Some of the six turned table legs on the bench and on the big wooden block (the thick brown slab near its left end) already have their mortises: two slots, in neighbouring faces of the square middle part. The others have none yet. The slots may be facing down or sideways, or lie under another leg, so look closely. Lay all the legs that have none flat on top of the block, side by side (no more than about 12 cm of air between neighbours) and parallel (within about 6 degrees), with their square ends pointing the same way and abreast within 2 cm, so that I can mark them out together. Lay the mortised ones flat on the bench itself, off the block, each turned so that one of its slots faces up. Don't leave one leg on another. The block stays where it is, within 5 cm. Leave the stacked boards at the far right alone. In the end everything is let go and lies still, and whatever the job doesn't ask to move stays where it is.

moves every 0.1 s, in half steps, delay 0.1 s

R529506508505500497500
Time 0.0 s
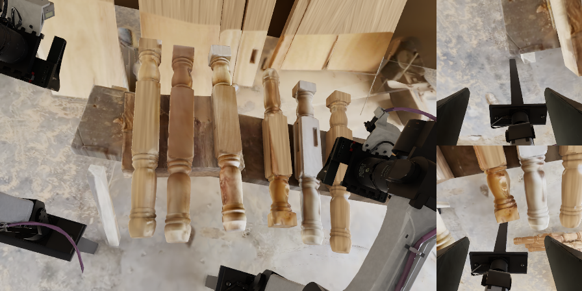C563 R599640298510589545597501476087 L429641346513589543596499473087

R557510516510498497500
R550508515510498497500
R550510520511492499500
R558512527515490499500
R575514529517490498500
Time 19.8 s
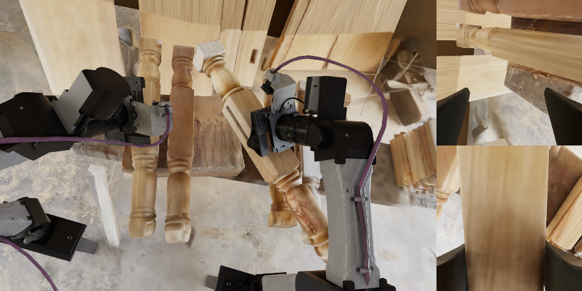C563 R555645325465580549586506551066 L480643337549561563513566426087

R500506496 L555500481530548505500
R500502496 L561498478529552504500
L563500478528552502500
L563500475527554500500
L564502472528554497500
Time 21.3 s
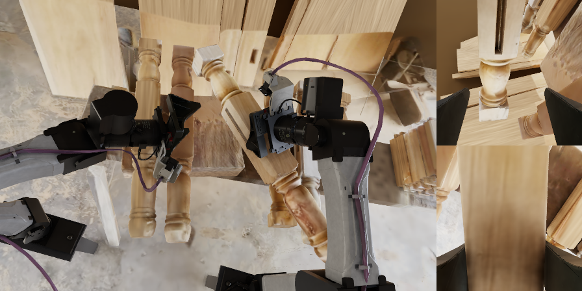C563 R555647325465581547586507551066 L517643330596520518484596478087

R500494500 L559516466517556485500
R500496500 L558518464515556486500
R500496500 L556518469512546487500
R500496500 L553512476507538492500
L546498484507528492500
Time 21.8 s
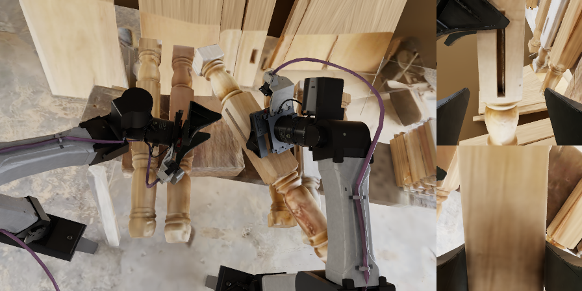C563 R555647324465581548586507551066 L529646326599509490490599492087

L539480489508522489500
L534470492508516489500
L531474495505510493500
L530476496504508494500
L530476496505506493500
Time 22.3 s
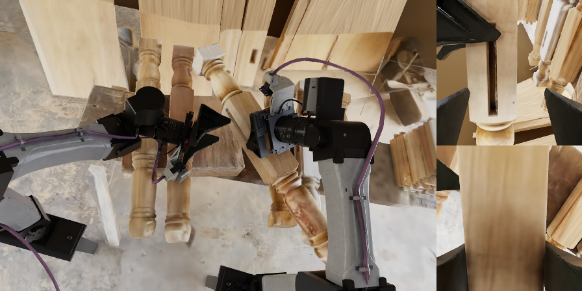C563 R555647324465580548586507550066 L534648326598508482491599493087

L530476496504506494500
L530478498504506496500
L526478498504504496500
L519480497504504496500
L514482497503504496500
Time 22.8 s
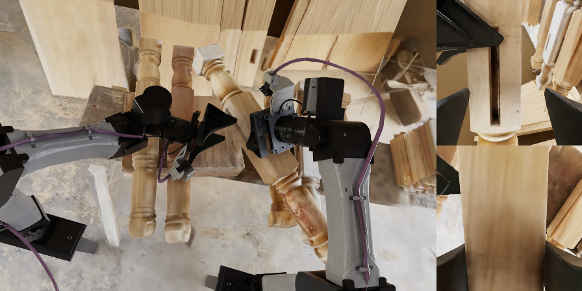C563 R555647324465580548586507550066 L537647326598507481492600494087

L513482498
L513482498503504496500
L513482498
L509486496
L506494495
L504498496
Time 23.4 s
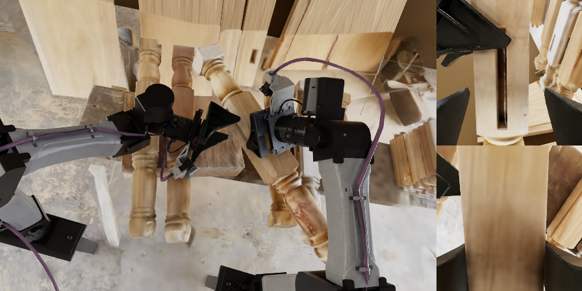C563 R555647324465580548586507550066 L539645327598505480494600496087

L501500497
hold
hold
L507496501
L513492503
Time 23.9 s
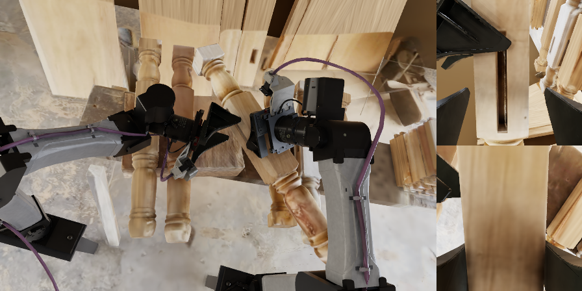C563 R555647324465580548586507550066 L539645326598506479493600496087

L521492505
L523498506
L527502509
L530504512
L530502514
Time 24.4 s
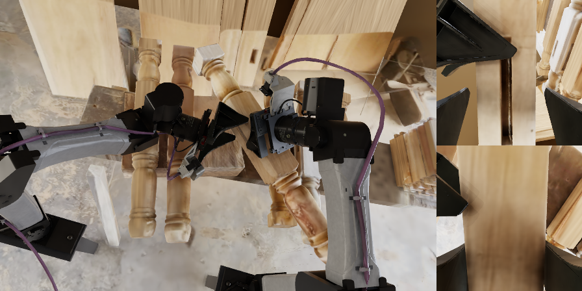C563 R555647324465580548586507550066 L544644326597505477494600496087

L525502514500494500500
L521502514500492500500
L516502514500492500500
L516502514500492500500
L516502514500494500500
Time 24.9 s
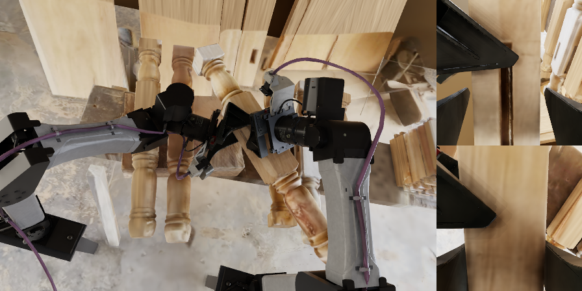C563 R555647324465580548586507550066 L549644327597505477494600496087

L518502513498494501500
L515504512498494501500
L508504512498494501500
L504504512498494501500
L502502513498494501500
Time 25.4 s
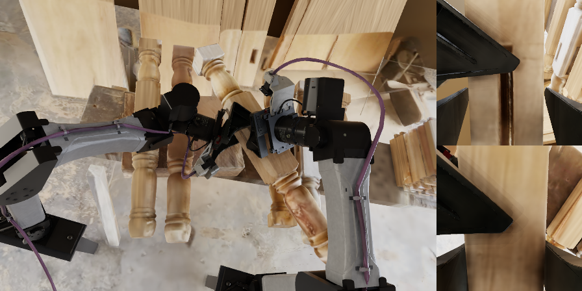C563 R555647324465580548586507550066 L551645327597505477494600496087

L501502511498494501500
L501502511498494501500
L501502511498494501500
L500504509
L501502506
L500502504
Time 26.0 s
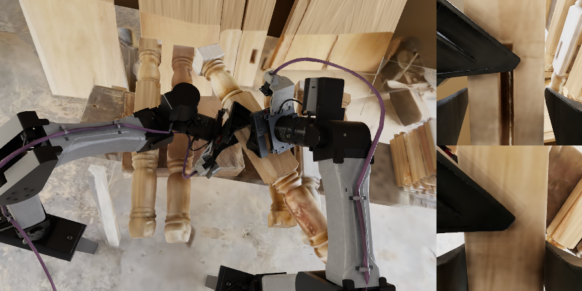C563 R555647324465580548586507550066 L552645328597505478494600496087

hold
hold
hold
hold
L500500500500500500460
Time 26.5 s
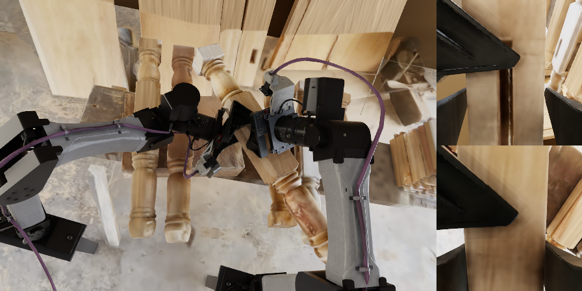C563 R555647324465580548586507550066 L552645329598505479494600496087

L500500500500500500460
L500500500500500500460
L500500500500500500460
L500500500500500500460
L500500500500500500460
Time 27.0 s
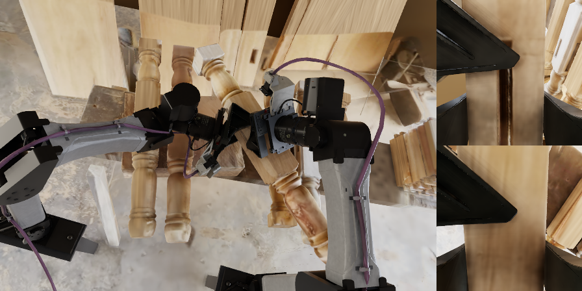C563 R555647324465580548586507550066 L552645329598505479493600495067

hold
hold
R500500500500500500522
R500500500500500500522
R501502497499500498519
R506540486482502496500 L496450496511500486490
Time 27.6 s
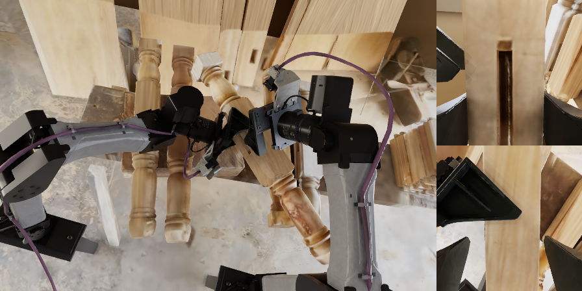C563 R554640326463575555585504552087 L552656329597513480484598488067

R506562495475502495500 L493392490521504474490
R506560499477502494500 L495378485521508471490
R507550501482502496500 L492394484518508478490
R517514485495504498500 L493402486516506479490
R525476470505504502500 L495416489513506482490
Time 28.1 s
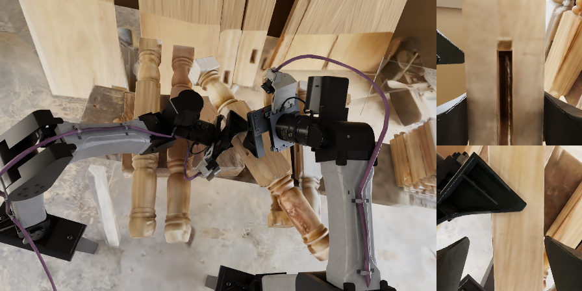C563 R554644325463578550585507551087 L552655330597512481485598489067

R535444458515504508500 L497438495509502487490
R536430451521502510500 L499452498508502489490
R522432455521496512500 L501478502
R513430455523494511500 L503512505
R517428458523494511500 L503534510495496507490
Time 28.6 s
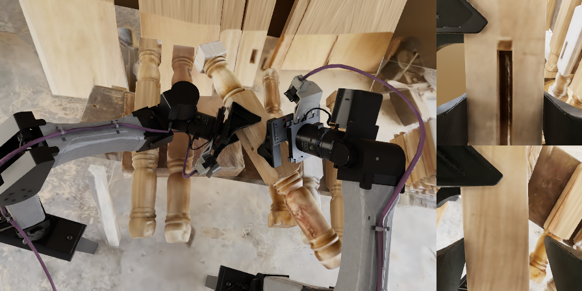C563 R561637318463574556588508547087 L551642328597503478496600497067

R536440478521500505500 L484540513493490513490
R551450499519504502500 L466540513490484516490
R562462516517508498500 L437540514486478521490
R562474520512508496500 L413534510486474521490
R550484520508504498500 L409526514487472518490
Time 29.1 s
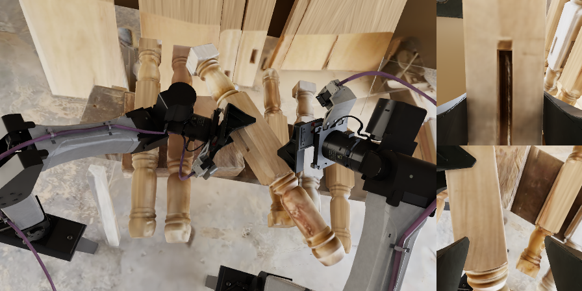C563 R571631315465569563590508542088 L547644327598509482489599493067

R548484520508504498500 L406524523486468516490
R551480521508506498500 L407534524483466520490
R553478520507506496500 L405548525478466522490
R561484523507508496500 L406556527474464524490
R567490527507510496500 L405558530471460523490
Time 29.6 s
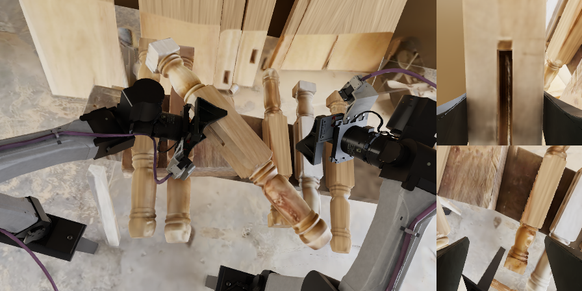C563 R583631320471570565594508534088 L529641329599517498483597486067

R555492521507508496500 L423556525474464520490
R556498523509508496500 L429552529473462518490
R565500528511510495500 L430552531471458519490
R552498523509508496500 L444556526473466518490
R554512522505508497500 L449552532474460515490
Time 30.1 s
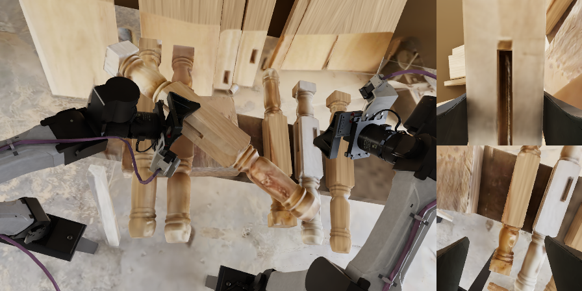C563 R596634323478570568597506524088 L514641331595527517479593471067

R561520528505508497500 L451550536472456516490
R553518520504508496500 L462550530476462514490
R549538518499508498500 L466536535477460512490
R552548519501508497500 L468520539477456507490
R546542515501508497500 L475514530480462505490
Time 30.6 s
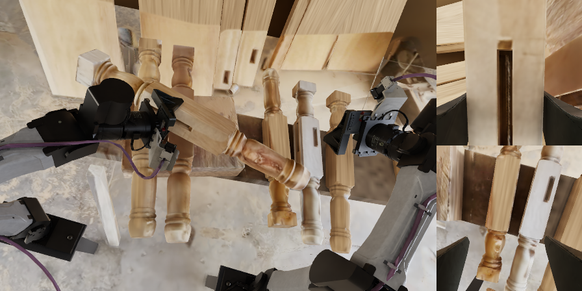C563 R607638328484569571598504518088 L505647336587538533479587456067

R549550513497508499500 L477500534483458502490
R554552518499510498500 L478490536482456500490
R547544514499510498500 L482492531484462499490
R548552512497510499500 L480500537482458500490
R554552513498512496500 L475510539479454502490
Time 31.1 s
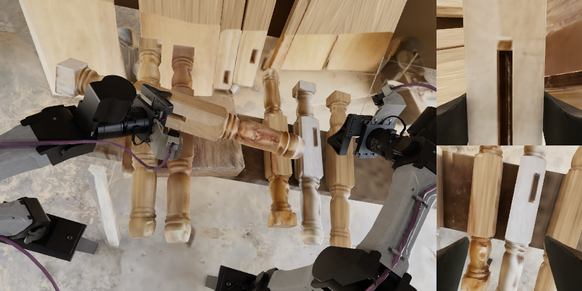C563 R616648331489569572599504512088 L500645339577543546487582444067

R547544510499510498500 L481518534479460504490
R550554511496512500500 L481520538479456502490
R555556515497514499500 L479524542475452504490
R546548511497512499500 L483526538479458504490
R549554509496514500500 L479526542479454502490
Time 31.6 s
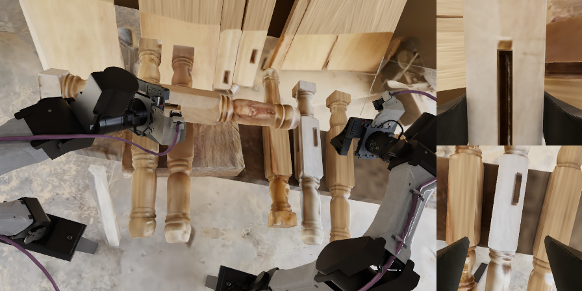C563 R625657334494569572600502506088 L495643342567549556500575434067

R555554512499514498500 L472524543479450502490
R547546510499512498500 L478524540481454503490
R548556507496514500500 L473524545480450501490
R555558512497514499500 L468524547479446502490
R547548510497512499500 L471526544483452502490
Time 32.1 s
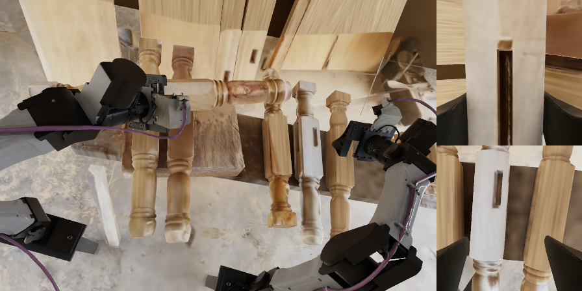C563 R633667337500569572600501499088 L491642345557554562515567427067

R550556506496514500500 L466528548482448500490
R555558512497514499500 L460528549480444501490
R547548510497512499500 L467528546483450502490
R550556506496514502500 L463528547484446499490
R556554510497514499500 L457528548481442498490
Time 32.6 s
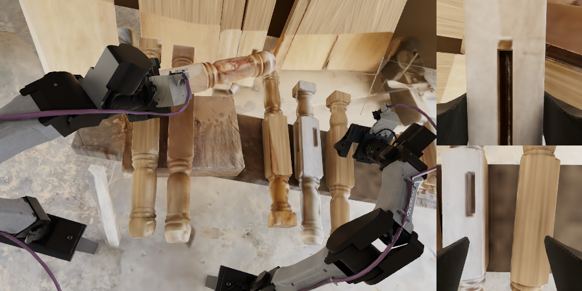C563 R642678340505570571600501492088 L487641349545559567533558426067

R562558512499516498500 L452530551479436497490
R563560513497516499500 L447530556479430495490
R545532509499512498500 L447530556479428495490
R530508507501508497500 L446530554481428494490
R525482510505506493500 L446530554483430493490
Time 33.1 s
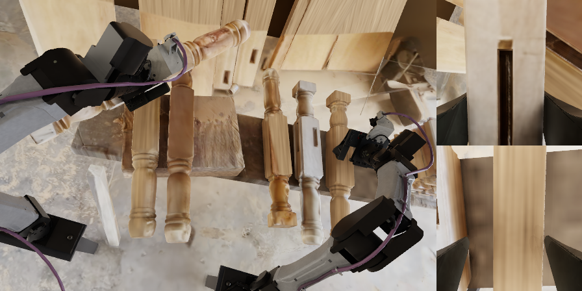C563 R650691341508573568599503485088 L480640354531565569558545432067

R523476511507504492500 L446532554482430491490
R521478510505504493500 L445534550482430491490
R520478508505504493500 L445536550483428493490
R517480507504502494500 L443544547485428492490
R512486505 L438550547487430491490
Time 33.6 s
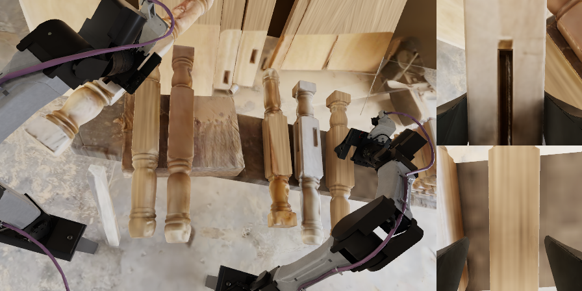C563 R651689342511572568599501484088 L473638360517570570583529451067

R508494503 L429572538486434489490
R502502499 L420592529486438489490
R499506498 L426602517484448495490
R499506498 L424616496481458498490
R497506499 L427616483483468497490
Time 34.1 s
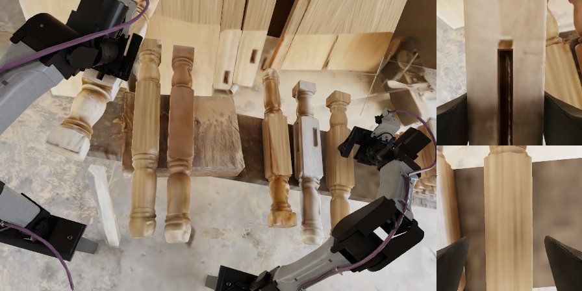C563 R653687343512571569599500483088 L463645366507571570596513477067

R497504499 L428614480486472494490
L435596481486474498490
L438604480485476501490
L442614482486478498490
L439628477483478497490
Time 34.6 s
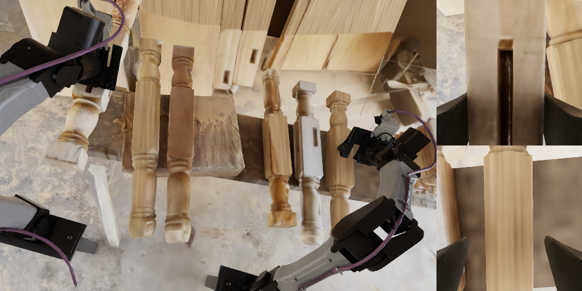C563 R653688342512571569599500483088 L455657365507570571599504486067

L440638474480480501490
L449644474481480503490
L461626477481484503490
L470626475479486504490
L473622478482486505490
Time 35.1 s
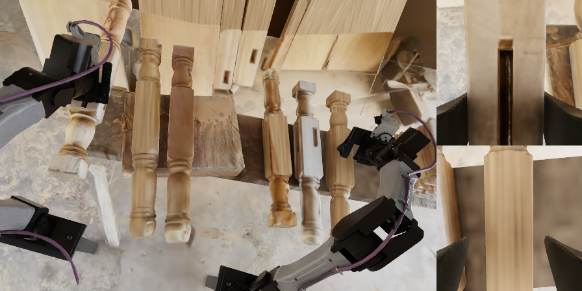C563 R653688342512571569599500483088 L449673363507571570600499491067

L474608479485486505490
L472608476481486507490
L470608475479486508490
L470608477479486508490
L470604475478486509490
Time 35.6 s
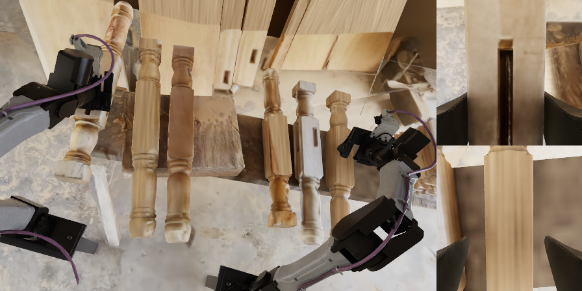C563 R653688342512571569599500483088 L449682364509569572600497491067

L470604472476486510490
L470604472476486510490
L470604472476486510490
L470600472476486510490
L470598471476486510490
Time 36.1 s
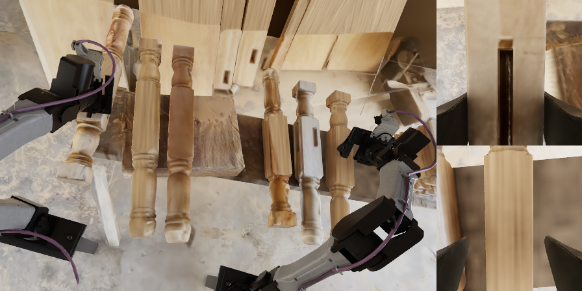C563 R653688342512571569599500483088 L449686364509568572600497491067

L470598471476486510490
L470598471476486510490
L470594471476486510490
L469588469476486510490
L469584469476486510490
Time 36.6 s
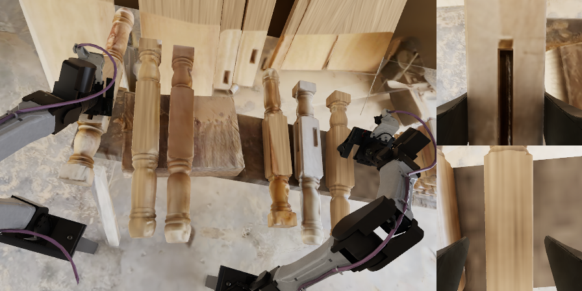C563 R653688342512571569599500483088 L449689364509569572600497491067

L469582469479486511490
L470582471479486511490
L469582469478486509490
L470572471479488511490
L474548479485490510490
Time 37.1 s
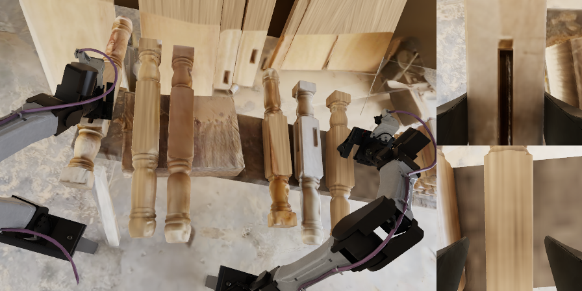C563 R653688342512571569599500483088 L448695362506573568600498493067

L485518492494492505490
L493498504
L497494504
L499494503
L502494504
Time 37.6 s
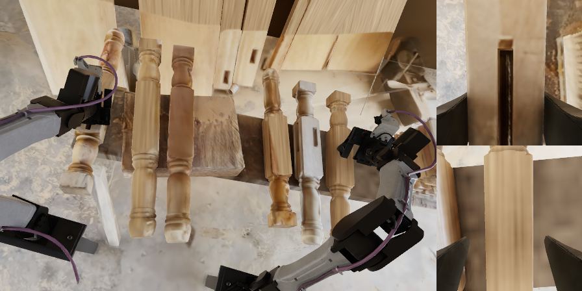C563 R653688342512571569599500483088 L445700360501576565600501497067

L502494504
L502494504
R498514492498500501500 L513496500503504501490
R497526486494498501500 L524500495504506500490
R496538484494498501500 L521504496509504500490
R497550486495498503500 L518510495513504498490
R496562487493500504500 L508526489507502501490
R496564487496500504500 L501536484
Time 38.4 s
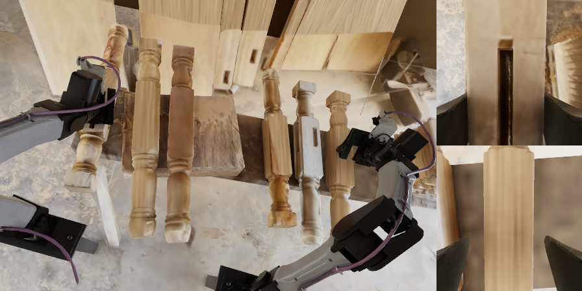C563 R653690342512572569599499484088 L448699362503572570600500496067

R496564487496502504500 L501532484
R495562485496502504500 L503528487
R495560485496502504500 L505522488
R495556485496502504500 L505522488
R495550485496502504500 L504520487495502503490
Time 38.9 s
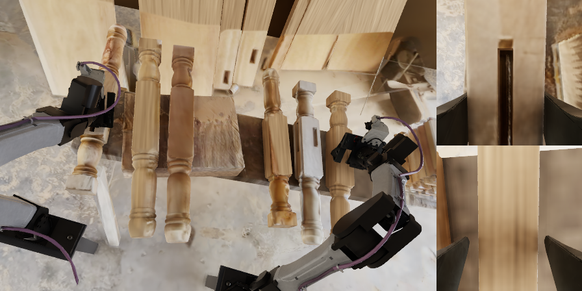C563 R653698342512572569599499484088 L447702361502570571600501497067

R496546488496502504500 L505520488495502503490
R497542490496502504500 L505518488
R500542491496502504500 L505518488
R500540491 L504514489
R501534493 L501510493
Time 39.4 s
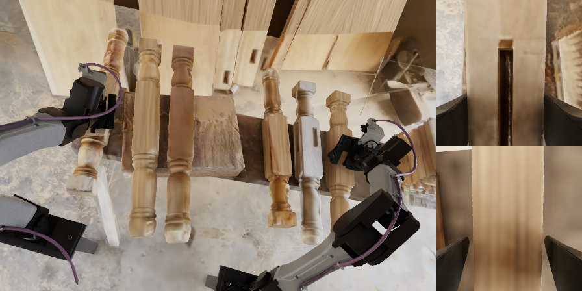C563 R653703342511573568599500484088 L448703360502572570600501496067

R498526492 L498504496
R497522490 L500502500
R498518492
R497518490
R497518490
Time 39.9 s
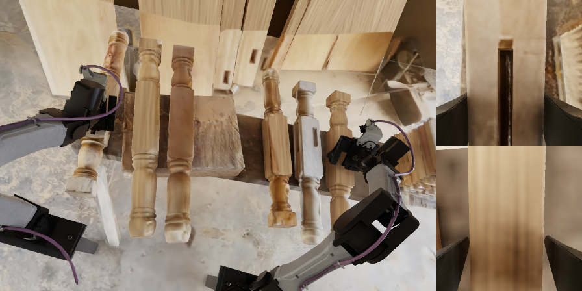C563 R653704343511573568599500484088 L448704360502572569600502496067

R497520490
R496520488
R497516490
R501508493
R503502496
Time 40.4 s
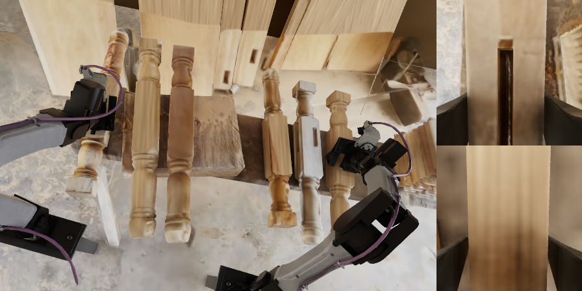C563 R652706342510574567599500484088 L448705360502572569600502496067

hold
hold
hold
hold
R498500501500500500460 L500500500500500500521
R498500501500500500460 L500500500500500500521
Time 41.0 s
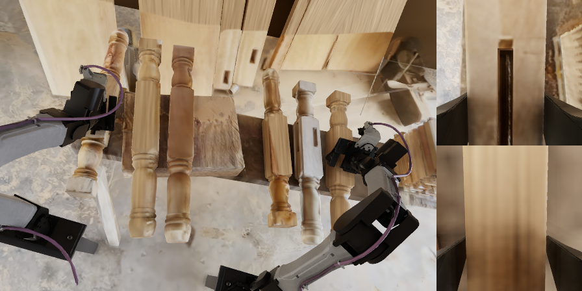C563 R653707341511574567599500484079 L448704360502572569600502496067

R500500500500500500460 L499500498499500498518
R498500501500500500460 L496522479487504502500
R498500501500498500460 L497528477486504503500
R498500501500498500460 L500524482489504501500
L502520486491504500500
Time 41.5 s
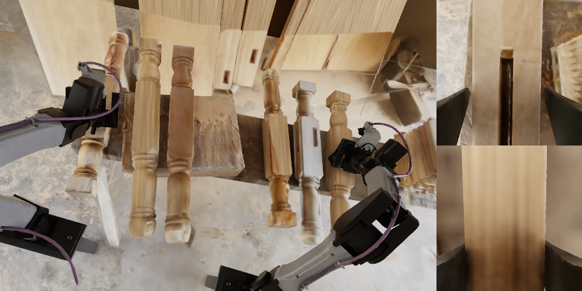C563 R653707341511574567599500484066 L447702362501569573600502497086

R498476501 L502490486491504500500
R498452501 L499458485493502499500
R499422503 L504408498
R504390507 L510366515513502494500
R510368515511500495490 L496356506508506494500
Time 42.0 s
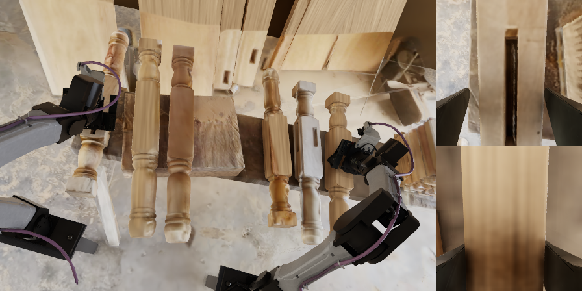C563 R651706339508578562599503484067 L446697357500575566600504496086

R518344527517500489490 L481364494497510495500
R526348538523500484490 L485406496497510495500
R530356547529498478490 L496446511504508496500
R531364552534496478490 L503480505504508498500
R527366549532496479490 L499492503
